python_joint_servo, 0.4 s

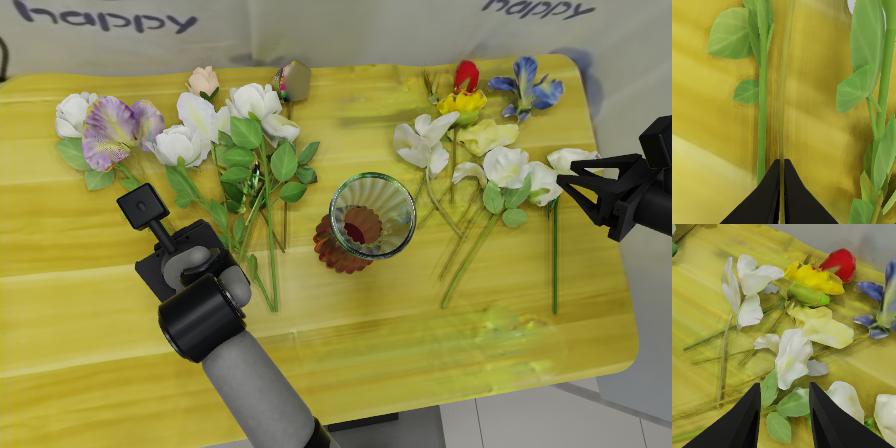R joints 1 45 3 -125 31 56 -25, 509 -217 169, 59 43 -68, 53 -84 -8, 30. L joints 2 -14 23 -106 -18 74 -4, 495 319 42, 43 21 -88, 44 -90 -1, 2. Camera 409 187 658, 14 -15 -98, -13 -98 13
right.servo_j([0.021, 0.780, 0.049, -2.182, 0.548, 0.982, -0.438])
right.gripper.move(0.030)
left.servo_j([0.035, -0.246, 0.405, -1.849, -0.316, 1.283, -0.074])
left.gripper.move(0.002)

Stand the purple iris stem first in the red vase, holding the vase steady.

right.servo_j([0.087, 0.758, 0.043, -2.299, 0.582, 0.909, -0.456])
left.servo_j([0.160, -0.131, 0.291, -2.095, -0.293, 1.279, -0.179])
left.gripper.move(0.000)
